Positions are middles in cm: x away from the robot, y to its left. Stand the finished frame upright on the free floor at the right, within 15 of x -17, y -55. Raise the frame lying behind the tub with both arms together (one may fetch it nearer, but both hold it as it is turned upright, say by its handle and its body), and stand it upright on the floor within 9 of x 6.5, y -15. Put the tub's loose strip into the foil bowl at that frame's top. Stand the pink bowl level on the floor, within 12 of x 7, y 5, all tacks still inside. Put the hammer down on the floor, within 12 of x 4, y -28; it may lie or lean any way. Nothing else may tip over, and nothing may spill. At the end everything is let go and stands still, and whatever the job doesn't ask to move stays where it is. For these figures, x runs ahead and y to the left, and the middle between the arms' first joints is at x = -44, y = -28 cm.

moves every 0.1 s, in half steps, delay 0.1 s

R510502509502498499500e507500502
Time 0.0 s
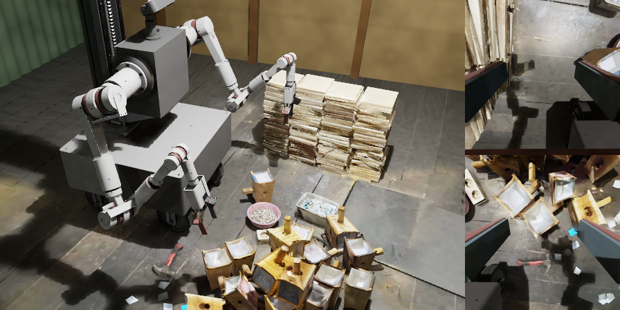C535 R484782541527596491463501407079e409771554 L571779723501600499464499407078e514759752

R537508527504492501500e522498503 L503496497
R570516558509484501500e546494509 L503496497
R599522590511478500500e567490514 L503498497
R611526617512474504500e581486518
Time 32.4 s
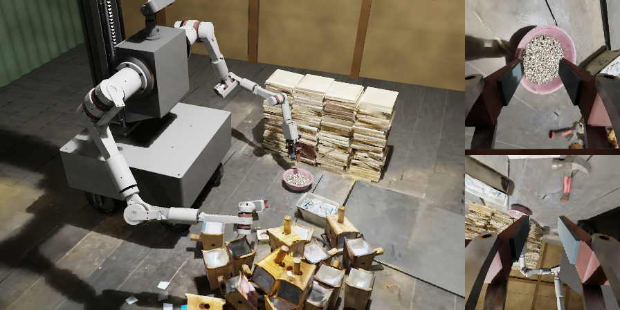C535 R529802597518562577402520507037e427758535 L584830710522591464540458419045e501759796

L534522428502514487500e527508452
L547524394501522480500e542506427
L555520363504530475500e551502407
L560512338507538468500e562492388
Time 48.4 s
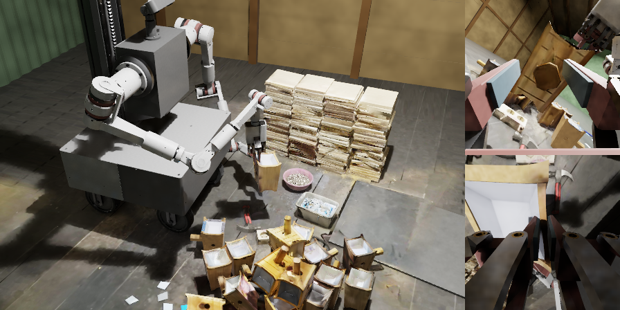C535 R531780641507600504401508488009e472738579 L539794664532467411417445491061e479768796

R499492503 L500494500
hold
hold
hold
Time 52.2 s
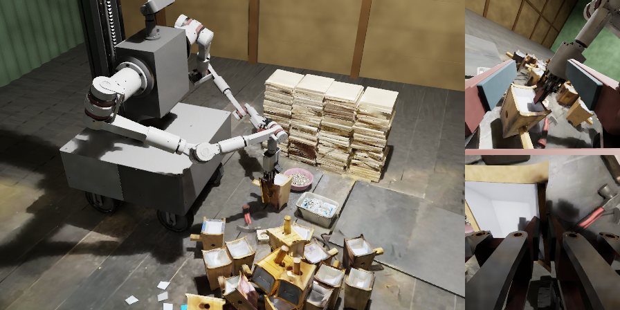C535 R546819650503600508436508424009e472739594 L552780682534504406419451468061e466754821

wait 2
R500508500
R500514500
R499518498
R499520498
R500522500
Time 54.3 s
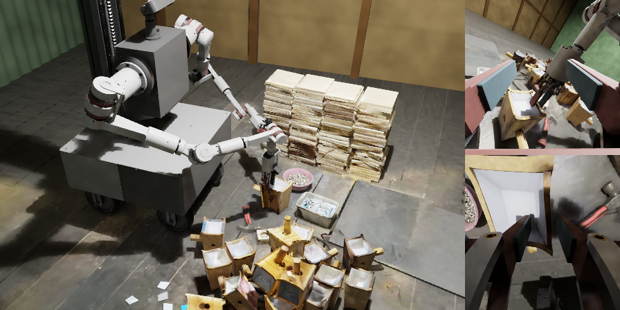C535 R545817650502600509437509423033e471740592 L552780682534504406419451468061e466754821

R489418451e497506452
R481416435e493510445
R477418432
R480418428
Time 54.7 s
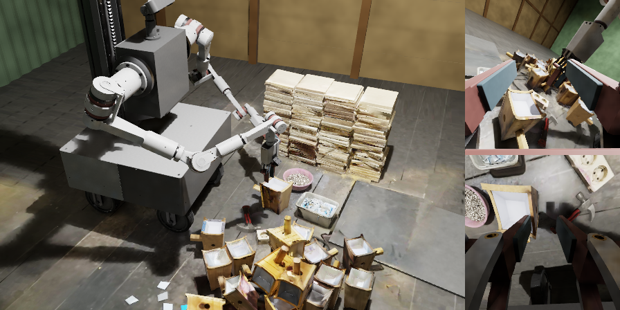C535 R542798637503600508437509423033e471740580 L552780682534504406419451468061e466754821

R479418429
R479416429
R481416430e500494464
R480416428e500492470
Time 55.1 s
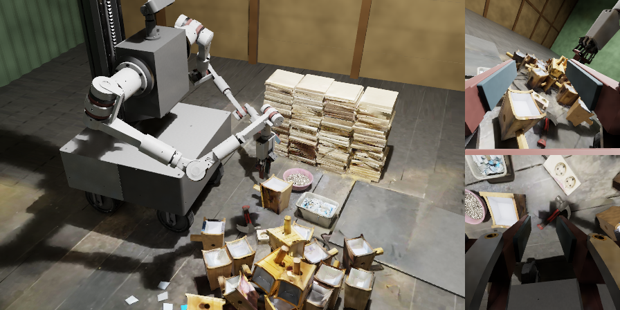C535 R536781622503600509436508423033e470739570 L552780682534504406419451468061e466754821

R488454462
R499490492
hold
hold
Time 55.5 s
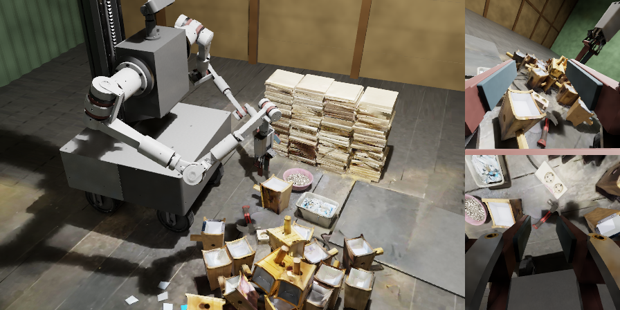C535 R534775616503600509435509424033e470739567 L552780682534504406419451468061e467755821

L508506499502498499500e499504496
L530522495504492501500e507510485
L560542489509486501500e520520472
L583562483515482501500e532528454
L601576474520480503500e544534439
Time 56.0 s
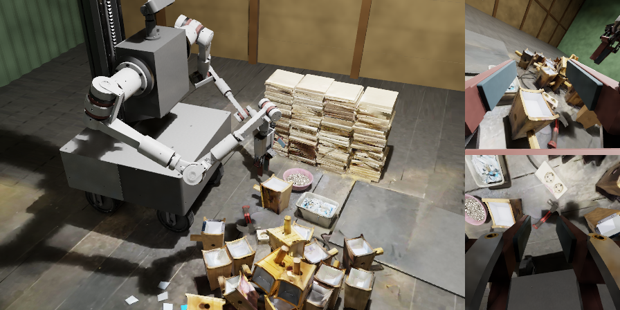C535 R534775616503600509435509424033e470739567 L563790680543512410423454457061e471758815

L610588464524480506500e556536426
L615592454525482506500e569534413
L612594445531484508500e579528401
L602594435536488510500e589518393
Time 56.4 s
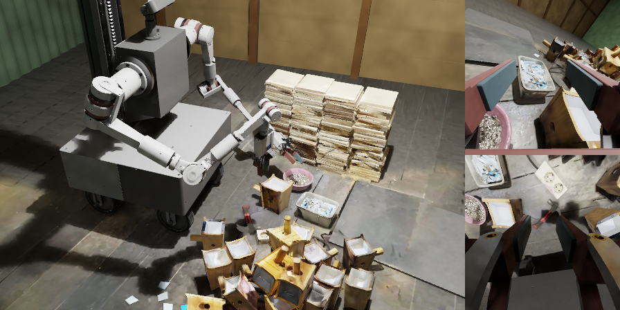C535 R534775616503600509435509424033e470739567 L587813672554534423433461437061e484764797

L587582424538494510500e592508384
L576566415538498512500e598492377
L562546412542504510500e599478375
L546530415542510510500e597464375
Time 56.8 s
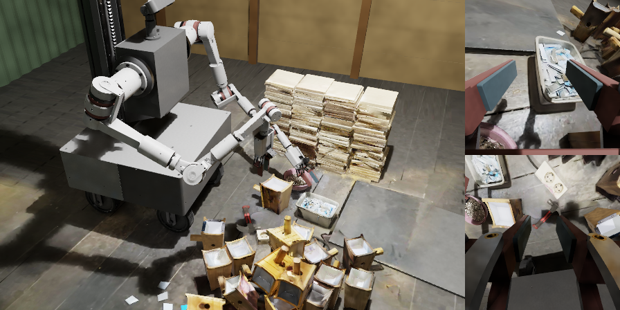C535 R534775616503600509435509424033e470739567 L603831657550561439437478426061e504763773

L533510420542514510500e592450379
L522492432541516508500e581442390
L515478441539516507500e573434395
L511468455534516505500e559436411
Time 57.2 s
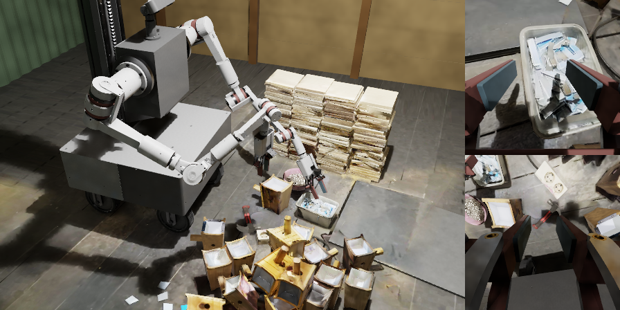C535 R534775616503600509435509424033e470739567 L607833644539582457430496429061e521753750

L507462468529514504500e547438425
L505464479525512504500e536446440
L503470486518510502500e522460456
L501480491509504501500e513478476
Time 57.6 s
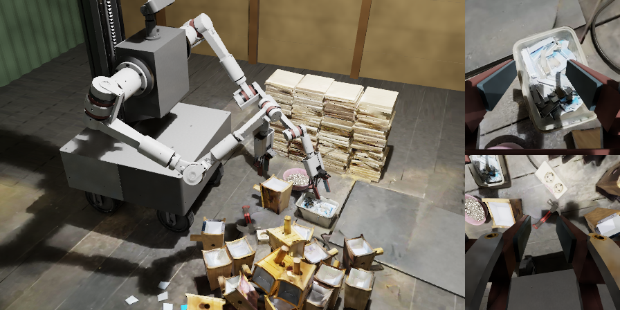C535 R534775616503600509435509424033e470739567 L608827639532590471424506436061e529743737

L502490495e505490492
hold
hold
hold
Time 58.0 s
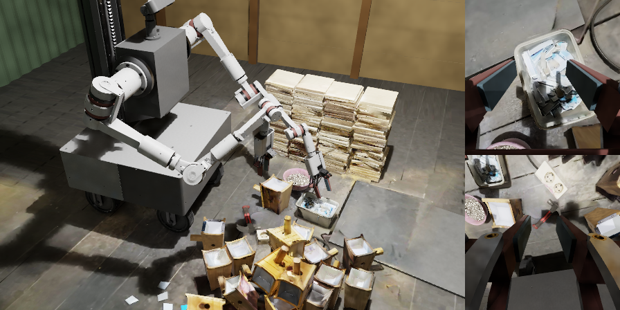C535 R534775616503600509435509424033e470739567 L608826639532591472423507436061e531741734

hold
L499510498500500500467
L501520497500500500467
L503526497500500500476
L503526497500502500494
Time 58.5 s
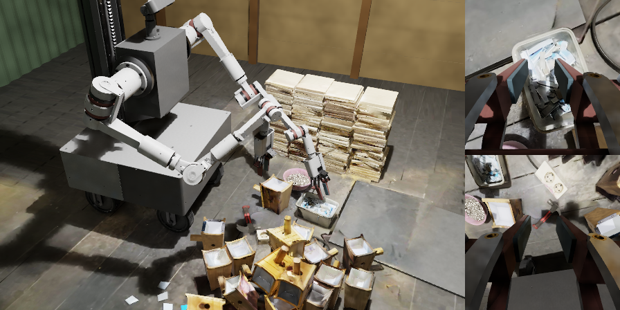C535 R534775616503600509435509424033e470739567 L608830638532591472423507436028e530740732

L501522497
L503522497e488504479
L502524495e489502474
L502522493
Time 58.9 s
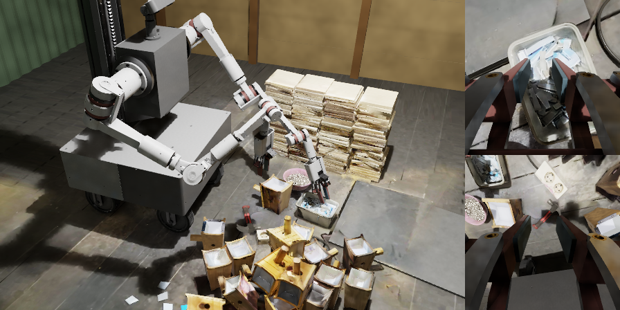C535 R534775616503600509435509424033e470739567 L609834637532590471423507437028e529740728

L504522494
L507522491
L507518491
L506516494
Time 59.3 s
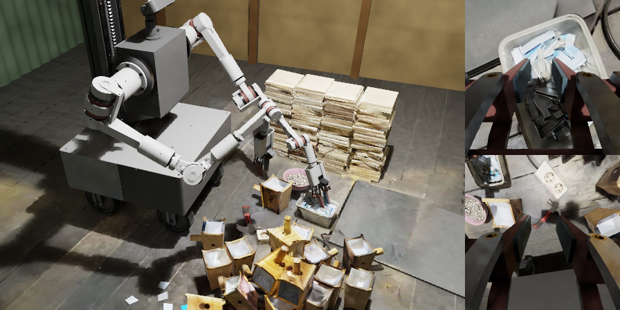C535 R534775616503600509435509424033e470739567 L610840636532591472423507437028e528738723

L507516495
L503514497
L499512498
L500508500
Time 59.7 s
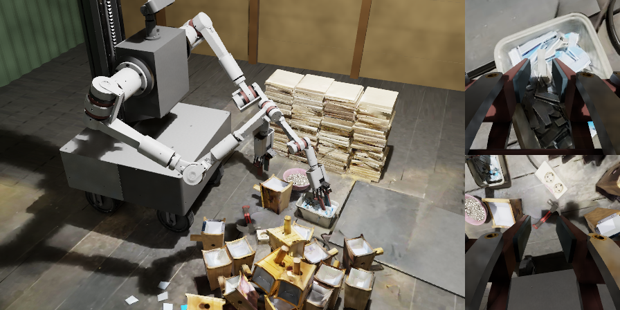C535 R534775616503600509435509424033e470739567 L611842635532590471423507437028e528736719

hold
L500502500500500500472
L500500500500500500472
L498500501500500500483
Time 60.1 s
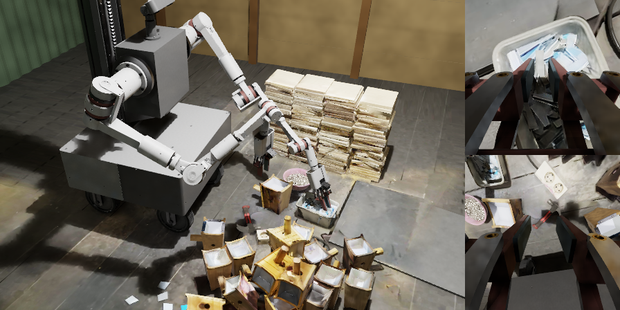C535 R534775616503600509435509424033e470739567 L611842634532590471422507437011e528735718

L498502501500500500490
L498502501500500500490
L501502502501500502490
L501482502
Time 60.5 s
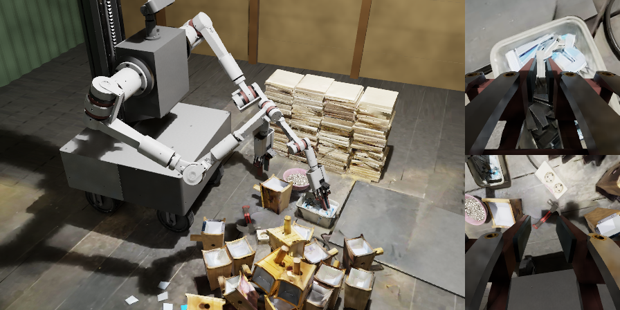C535 R534775616503600509435509424033e470739567 L611842634532590471422507437011e528736720

L498460501
L485446512500504500490
L474432516499508498490
L459428523499512498490
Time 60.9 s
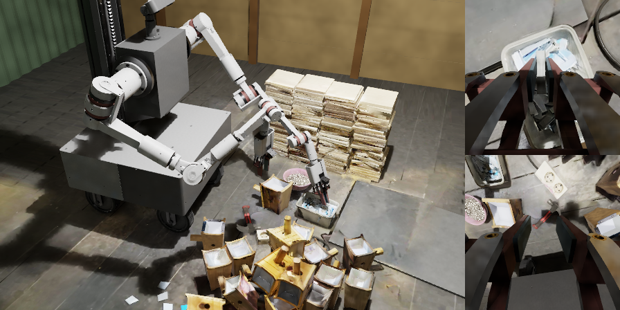C535 R534775616503600509435509424033e470739567 L608831636530591471421507439011e529740729

L452430532500514500490
L448432534500514500490
L450430531502514499490
L448430534502516499490
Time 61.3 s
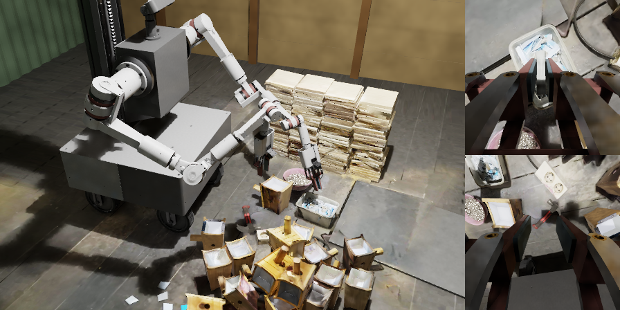C535 R534775616503600509435509424033e470739567 L597815643527591469415507448011e530744745

L449428529500516500490
L472458517500508500490e494510524
L496490506e490512502
hold
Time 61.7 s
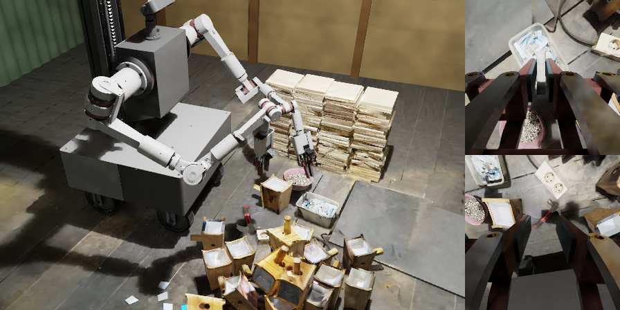C535 R534775616503600509435509424033e470739567 L590806647525591467411507454011e531745753

hold
hold
L477508502500506500490e490512508
L424528508503522501490e463538522
L371546519503536503490e435564538
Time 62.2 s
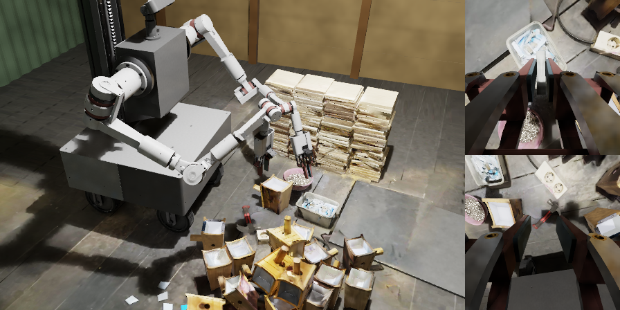C535 R534775616503600509435509424033e470739567 L583808648522591466408508461011e526749756

L348546527501540502490e418572549
L360536530501538502490e421562546
L408522523501524502490e446538528
L461510510501508502490e477514513
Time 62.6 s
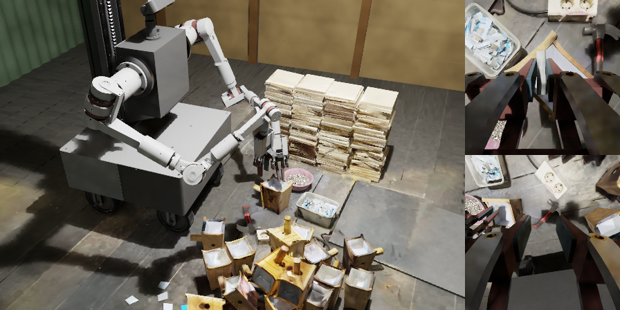C535 R534775616503600509435509424033e470739567 L555816653511592463401507487011e513760762

L492502501
hold
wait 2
L502508499
L501516497
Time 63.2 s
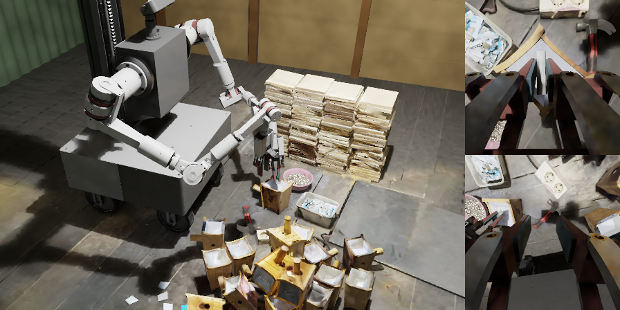C535 R534775616503600509435509424033e470739567 L554817653511592462401507488011e511762764

L499524498
L500528500
L498520501
L498518501
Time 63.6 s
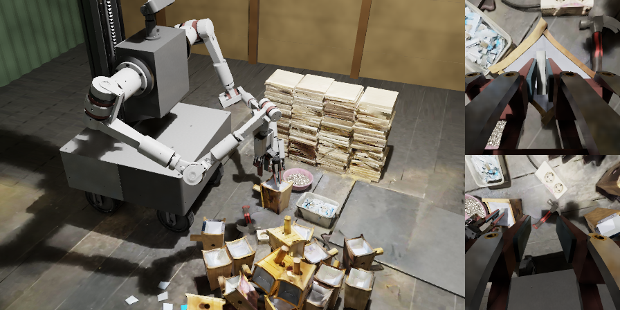C535 R534775616503600509435509424033e470739567 L555821653511592463401507487011e510762764

L500524500
L498520501
L498506501
hold
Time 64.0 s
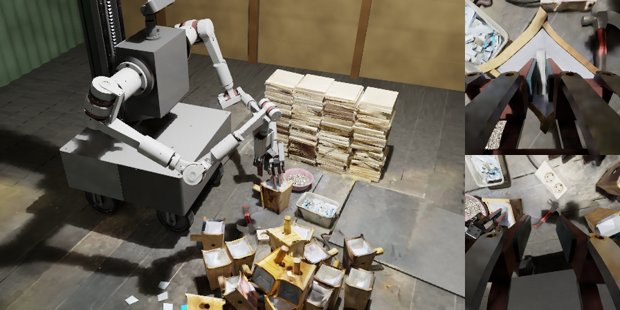C535 R534775616503600509435509424033e470739567 L555824653511592462401507487011e509763764

L500500500500500500516
L500502500500500500515
L500500500500500500513
hold
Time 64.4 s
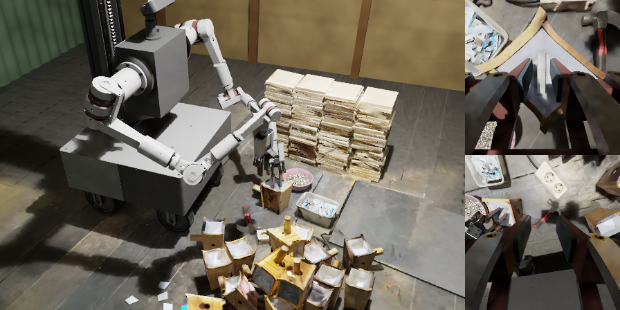C535 R534775616503600509435509424033e470739567 L555824653511592462401507487024e509763764

hold
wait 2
L500478500
L500456500
L507436512
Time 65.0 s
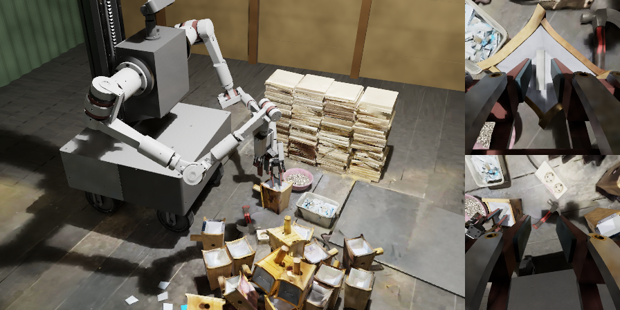C535 R534775616503600509435509424033e470739567 L554821653511592463401507488024e510762765

L511422526
L519416542
L524416555
L526416559
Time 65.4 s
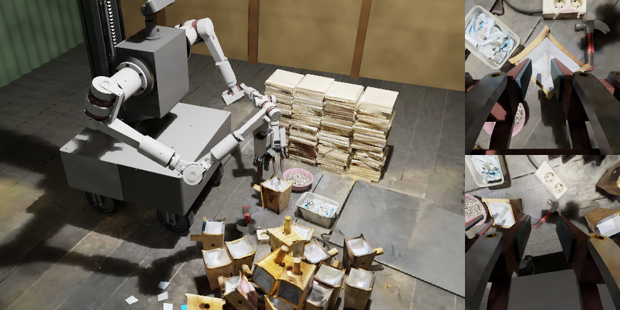C535 R534775616503600509435509424033e470739567 L557804662510592463401506488024e516758769

L526414561
L517452534
L507488508
hold
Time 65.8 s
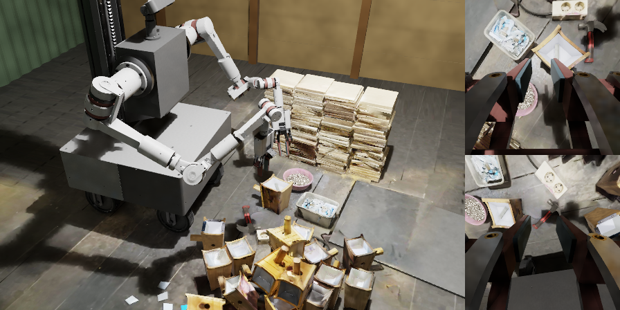C535 R534775616503600509435509424033e470739567 L561792669512592462401508487024e520753775

hold
hold
hold
hold
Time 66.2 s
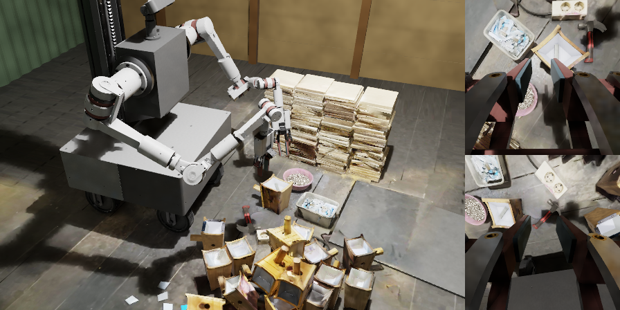C535 R534775616503600509435509424033e470739567 L561792669512592462401507487024e520753775

hold
hold
hold
hold
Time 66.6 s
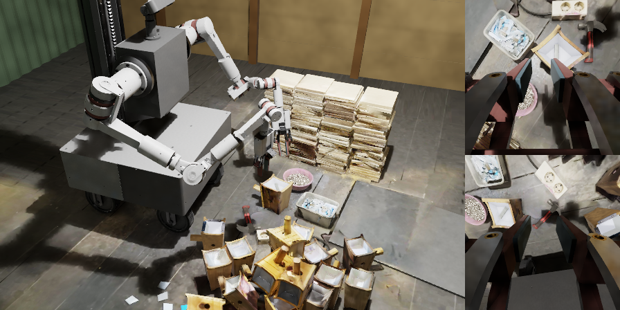C535 R534775616503600509435509424033e470739567 L561792669512592462401507487024e520753775

hold
hold
hold
hold
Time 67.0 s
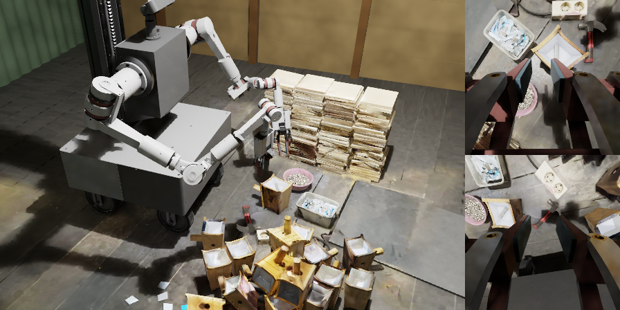C535 R534775616503600509435509424033e470739567 L561792669512592462401507487024e520753775

done
